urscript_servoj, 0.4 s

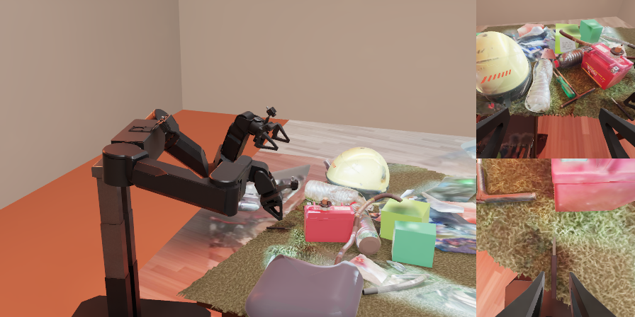R joints -85 21 92 -103 -98 -80 53, 607 -65 54, 40 2 -91, 4 -100 0, 26. L joints 43 -24 -9 121 38 10 -88, 594 192 228, 84 -34 -42, -38 -92 0, 99. Torso joints 120. Base. Camera 675 -1691 853, -12 93 -34, 99 13 0
servoj([-1.4897, 0.3621, 1.6025, -1.8044, -1.7049, -1.3960, 0.9294]) # right
rq_move(188) # right
servoj([0.7531, -0.4139, -0.1551, 2.1049, 0.6617, 0.1696, -1.5426]) # left
rq_move(3) # left
set_torso([0.120])
set_base([0.000, 0.000, 0.0000])

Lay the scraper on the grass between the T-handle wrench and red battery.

servoj([-1.4605, 0.3621, 1.6025, -1.8198, -1.6972, -1.4150, 0.9101]) # right
rq_move(184) # right
set_base([0.000, 0.000, 0.0001])
